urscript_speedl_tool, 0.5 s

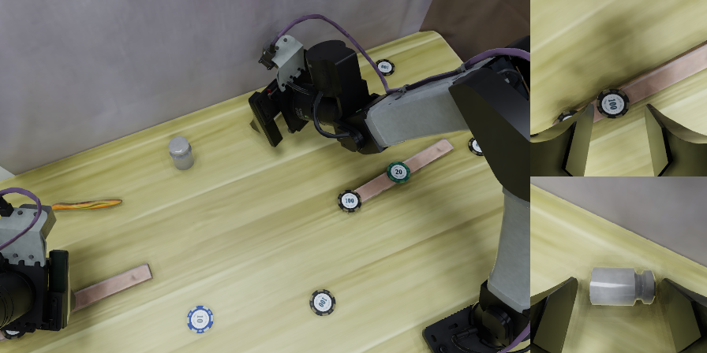R 11 674 462, -68 49 55, 63 1 77, 87. L -308 652 119, 5 88 48, 100 -1 -9, 53. Camera 702, 0 90 43, 100 0 0

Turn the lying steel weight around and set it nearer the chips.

speedl(in_tool([-0.007, 0.000, 0.004, -0.01, 0.00, 0.01]), a=5) # right
rq_move(0) # right
speedl(in_tool([0.000, 0.000, 0.000, 0.00, 0.00, 0.00]), a=5) # left
rq_move(103) # left
